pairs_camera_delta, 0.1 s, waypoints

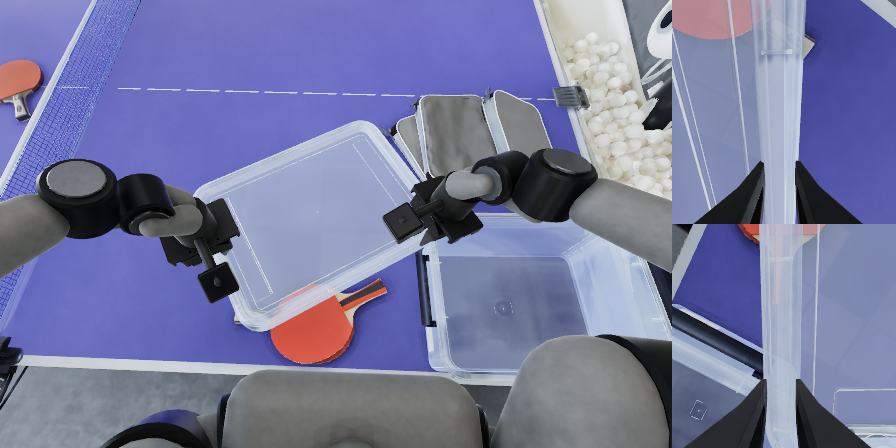R 145 21 593, -23 53 81, -47 -79 39, 17. L -197 47 581, 0 43 90, -88 43 -21, 18. Camera 775, 0 -42 -91

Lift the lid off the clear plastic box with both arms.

R: position x=-60 y=-14 z=+18 rotation rx=+1.2 ry=-0.3 rz=-1.0 grip=-17 | L: position x=-60 y=+13 z=+5 rotation rx=+1.0 ry=-1.8 rz=-4.8 grip=-18
